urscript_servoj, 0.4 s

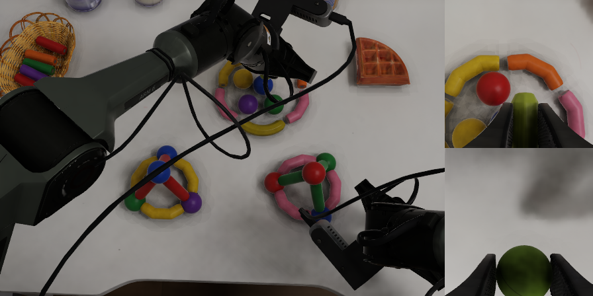R joints 51 91 -24 -36 44 -42, 157 -247 55, 21 -36 -91, 81 58 -5, 34. L joints -42 131 -103 -1 36 -9, 419 -65 92, 34 -32 -88, -55 -83 9, 16. Camera -2 4 805, 36 1 -93, 2 -100 -1
servoj([0.8942, 1.5833, -0.4214, -0.6338, 0.7762, -0.7294]) # right
rq_move(168) # right
servoj([-0.7341, 2.2946, -1.7919, -0.0165, 0.6369, -0.1643]) # left
rq_move(215) # left

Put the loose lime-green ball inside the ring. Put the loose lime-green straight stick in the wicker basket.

rq_move(201) # right
servoj([-0.6254, 2.1870, -1.6458, 0.0279, 0.6693, -0.3519]) # left
rq_move(255) # left
